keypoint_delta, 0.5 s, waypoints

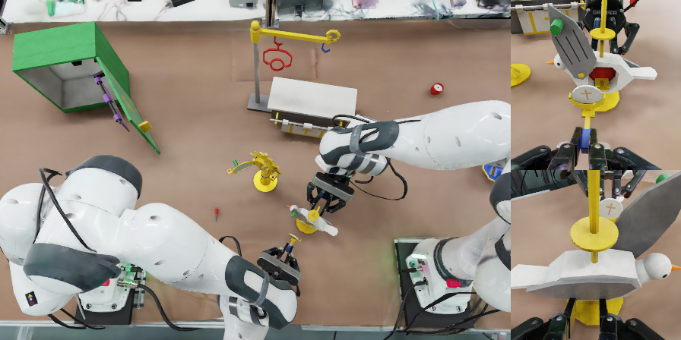R 176 1009 191, -35 71 -62, -87 0 49, 26. L 79 995 70, 40 60 69, 87 -2 -49, 10. Camera 1051, -2 95 32, 100 2 0

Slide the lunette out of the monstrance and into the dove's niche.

R500500500499499500500499500 L532520500483502510499501499
